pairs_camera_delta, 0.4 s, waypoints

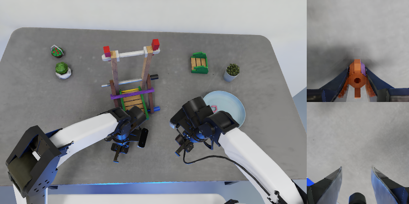R 116 125 751, -18 30 94, 69 -64 34, 37. L -119 167 837, -9 48 87, -21 85 -49, 21. Camera 842, 8 -48 -88

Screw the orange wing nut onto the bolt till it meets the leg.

R: position x=+0 y=+0 z=+0 grip=-1 | L: position x=+1 y=-11 z=-21 rotation rx=-0.3 ry=-0.4 rz=+0.2 grip=-21
